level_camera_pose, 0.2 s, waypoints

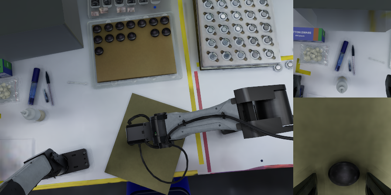R 24 853 22, 2 100 0, -15 0 99, 56. L -437 550 164, -12 87 47, 97 1 22, 98. Camera 870, -3 99 17, 100 3 0
R506713256502600500485500599056 L391638291488587547597501522098

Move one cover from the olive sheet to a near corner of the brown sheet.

R506715256500600500486500599055
